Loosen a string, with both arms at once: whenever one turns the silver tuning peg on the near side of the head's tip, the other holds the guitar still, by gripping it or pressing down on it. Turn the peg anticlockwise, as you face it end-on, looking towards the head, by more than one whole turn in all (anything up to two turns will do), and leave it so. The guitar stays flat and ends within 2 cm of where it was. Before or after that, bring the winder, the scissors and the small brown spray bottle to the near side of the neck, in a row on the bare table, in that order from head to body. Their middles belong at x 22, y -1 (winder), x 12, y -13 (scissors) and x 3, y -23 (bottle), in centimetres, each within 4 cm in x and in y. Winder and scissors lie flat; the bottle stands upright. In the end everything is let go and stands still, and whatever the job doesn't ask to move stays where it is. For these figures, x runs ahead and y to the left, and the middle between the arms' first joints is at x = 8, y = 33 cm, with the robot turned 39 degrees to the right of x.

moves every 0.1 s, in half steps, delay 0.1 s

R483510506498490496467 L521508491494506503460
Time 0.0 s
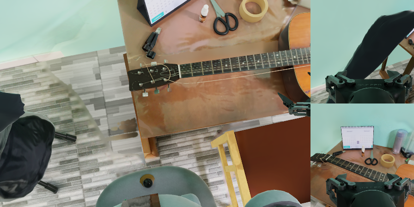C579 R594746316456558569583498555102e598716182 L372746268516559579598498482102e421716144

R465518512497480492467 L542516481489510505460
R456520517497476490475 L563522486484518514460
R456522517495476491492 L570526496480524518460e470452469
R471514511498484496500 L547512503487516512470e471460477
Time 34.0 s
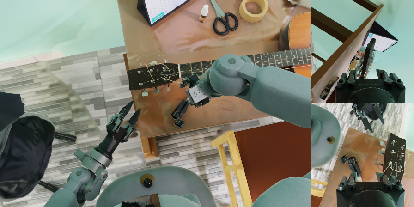C579 R523782315469595508456479587050e623684270 L484792309554505584457416532050e409734181

R520448552499534512500
R519458554499530512500
R521472554497528512500
R525480557499528510500
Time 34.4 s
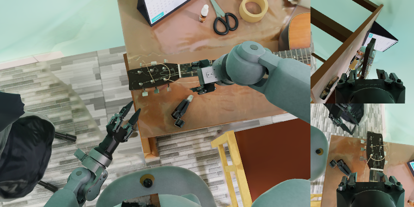C579 R526772325462591514480477595050e627680266 L484792309554505584457416532050e409734181

R525490557499528510500
R523494556499528512500
R525500557499528510500
R525502555497526510500
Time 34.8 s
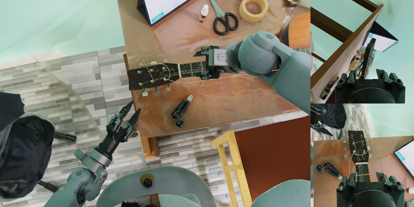C579 R530770336458588522502477597050e628680264 L484792309554505584457416532050e409734181

R521504558497526510500
R521506558499528510500
R519508556499528512500
R521512554497526512500
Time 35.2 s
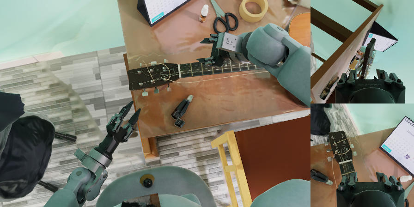C579 R534771348456585529523479595050e627682263 L484792309554505584457416532050e409734181

R521512554497526512500
R521512554497526510500
R519516554499526510500
R519516554499528512500
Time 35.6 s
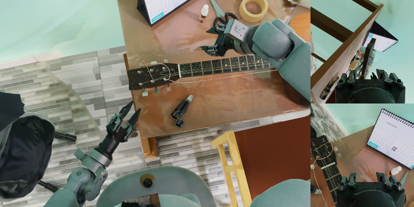C579 R538774359456582536542483589050e626686264 L484792309554505584457416532050e409734181

R518518552497528512500
R521518554497526512500
R518518552497526512500
R521520554499528510500
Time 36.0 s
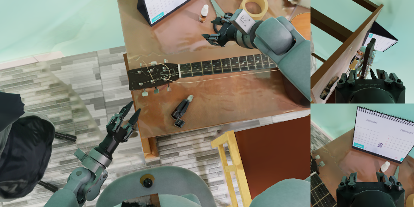C579 R542778369457579544560489579050e623691265 L484792309554505584457416532050e409734181

R516518548499524510500
R513516539497520510500
R514510535499518508500
R506504519500510504500
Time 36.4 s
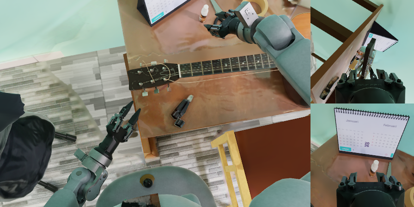C579 R545781378459576550573494569050e620696266 L484792309554505584457416532050e409734181

R504504516500506504500
R504502518500508504500e497494512
R506504517498510504500e497490512
R506500515500506502500
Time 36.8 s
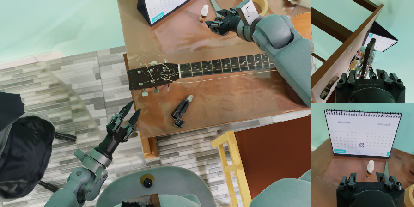C579 R546783381460576552577497564050e618697267 L484792309554505584457416532050e409734181

R506498517500506502500
R502498514500506504500
R502498516500506504500
R504500514500504504500
